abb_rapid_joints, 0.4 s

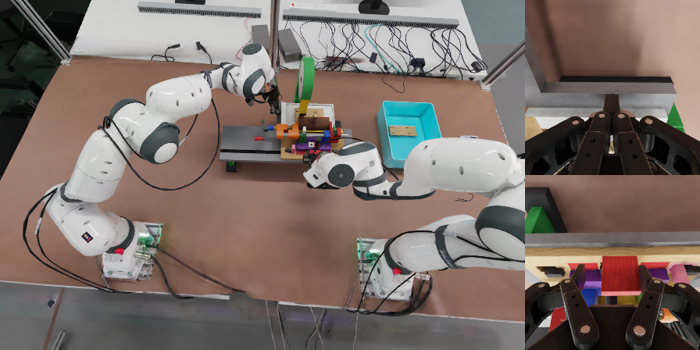R joints 25 -11 20 -155 -76 158 -66, 357 -215 170, 61 3 -79, -3 100 1, 64. L joints -39 50 -2 -67 -16 128 -124, 587 -51 142, 1 -32 -95, 100 4 -1, 1. Camera -163 -22 1113, 41 2 -91, 7 -100 1
T_ROB_R: MoveAbsJ [24.7,-10.7,20.0,-155.1,-75.7,158.5,-66.2], vmax, fine, tool0;
T_ROB_R: g_MoveTo 64.2;
T_ROB_L: MoveAbsJ [-38.9,50.2,-2.0,-66.7,-16.5,128.0,-123.6], vmax, fine, tool0;
T_ROB_L: g_MoveTo 0.6;

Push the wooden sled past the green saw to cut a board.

T_ROB_R: MoveAbsJ [24.2,-11.3,19.6,-155.7,-77.4,158.1,-65.9], vmax, fine, tool0;
T_ROB_L: MoveAbsJ [-39.7,52.4,-1.5,-62.7,-15.6,126.7,-124.7], vmax, fine, tool0;
T_ROB_L: g_MoveTo 0.2;
